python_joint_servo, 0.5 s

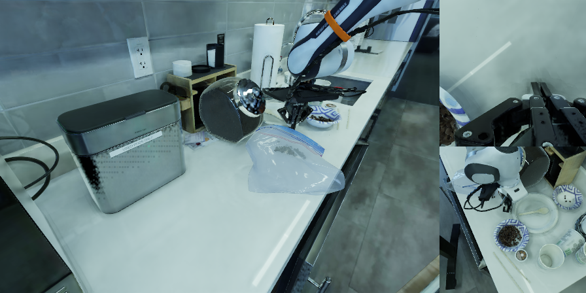R joints 7 24 -7 -118 3 143 13, 596 -5 13, 0 -2 -100, 26 96 -1, 6. Camera 89 559 400, 74 -38 -55, -46 -89 0
arm.servo_j([0.117, 0.424, -0.125, -2.055, 0.051, 2.493, 0.227])
arm.gripper.move(0.006)

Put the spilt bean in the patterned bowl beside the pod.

arm.servo_j([0.114, 0.326, -0.125, -2.037, 0.059, 2.377, 0.220])
arm.gripper.move(0.000)
